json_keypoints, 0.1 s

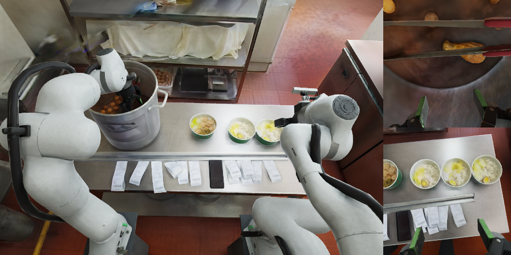R 343 -403 395, 46 -1 -89, 3 -100 3, 87. L 539 280 237, -4 -18 -98, 92 -39 4, 76. Camera -189 -2 1129, 57 -1 -82, 2 -100 2
{"right": {"points": [287.1, -401.7, 501.1, 341.2, -349.5, 393.3, 343.9, -456.7, 396.1]}, "left": {"points": [543.2, 301.8, 355.1, 583.3, 261.1, 239.1, 494.6, 298.2, 235.4]}}

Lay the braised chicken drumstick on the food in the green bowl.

{"left": {"points": [550.6, 291.1, 348.7, 593.6, 262.4, 230.2, 499.9, 284.5, 230.0]}}
